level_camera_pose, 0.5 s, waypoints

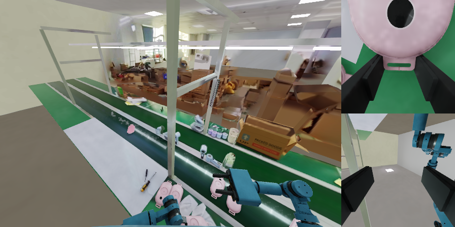R 225 561 315, -99 4 13, -13 5 -99, 65. L 54 916 265, 20 98 -1, 3 -1 -100, 38. Base. Camera 949, 0 50 87, 100 -1 0
R556640329401504513487505401065 L513729316520598499503499400038 B500500500

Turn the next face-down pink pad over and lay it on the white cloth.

L514732317520598500503499400000
